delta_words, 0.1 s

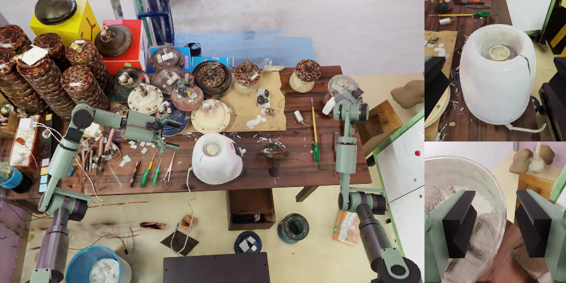R 609 1179 732, 54 62 58, 68 9 -73, 32. L -122 1048 482, 88 48 -4, -4 0 -100, 73. Camera 1348, 0 91 40, 100 0 0

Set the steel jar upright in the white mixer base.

R right 6 down 15 away 4 tipaway 0 close 1 L tipaway 0 open 2
